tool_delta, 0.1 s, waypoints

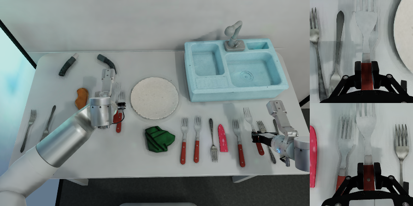R 380 779 266, -5 85 52, 99 0 11, 14. L -159 777 390, -2 85 53, 100 -1 4, 14. Camera 851, 0 89 45, 100 0 0

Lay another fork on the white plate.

R517473506501501498486 L509528507501500498486
